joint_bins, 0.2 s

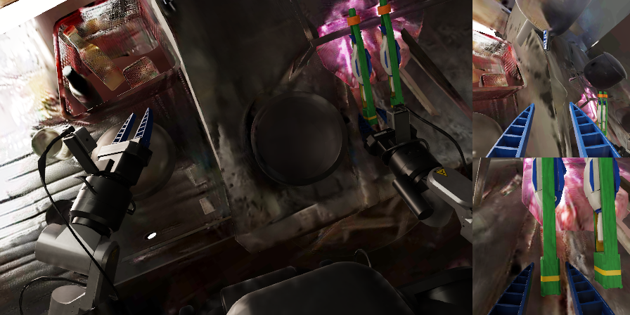R joints 17 -57 18 -101 29 14 -6, 372 -412 14, 84 0 -55, -1 -100 0, 44. L joints -7 38 -12 -124 -139 -36 -129, 471 110 230, 80 -54 -26, -26 -69 67, 49. Camera 183 9 1001, 19 -7 -98, -32 -95 0

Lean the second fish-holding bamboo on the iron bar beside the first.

128 128 128 128 128 128 128 114 128 128 128 128 128 128 128 121
